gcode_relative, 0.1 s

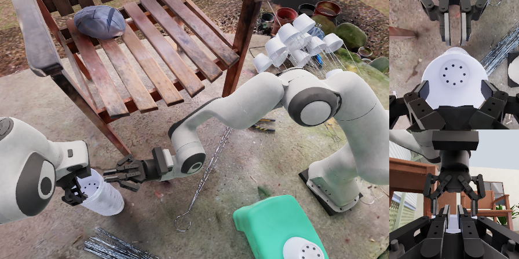R 307 301 314, 11 86 49, 99 -12 0, 14. L 318 382 322, -2 -1 -100, -99 12 2, 80. Camera 18 156 969, 42 -22 -88, -45 -89 0

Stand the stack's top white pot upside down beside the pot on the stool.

T1 G91 G1 X0.1 Y0.2 Z-1.7 A0.0 B0.0 C0.0 S14.0
T2 G91 G1 X-0.2 Y0.1 Z-2.6 A0.0 B0.0 C0.0 S80.0
